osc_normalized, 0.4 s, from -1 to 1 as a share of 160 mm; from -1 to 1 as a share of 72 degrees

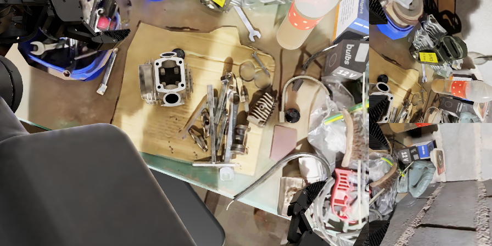R 370 -217 216, 95 18 -27, 18 -98 -2, 105. L 265 343 218, 78 -20 -59, -26 -96 -3, 105. Camera 144 -14 901, 11 14 -98, 79 -62 0

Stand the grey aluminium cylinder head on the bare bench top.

[0.000, 0.000, 0.000, 0.000, 0.000, 0.000, -1.00, 0.004, -0.053, -0.035, 0.037, 0.080, -0.211, -0.89]
